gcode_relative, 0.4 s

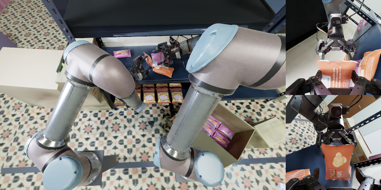R 634 -127 117, 1 89 -46, 47 41 78, 87. L 609 -85 112, 70 -71 -2, -44 -41 -80, 75. Camera 65 -19 747, 43 -2 -90, -3 -100 1

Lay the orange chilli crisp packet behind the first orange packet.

T1 G91 G1 X0.1 Y0.0 Z0.4
T2 G91 G1 X0.2 Y-0.7 Z0.1 A0.0 B-0.3 C0.1 S34.1
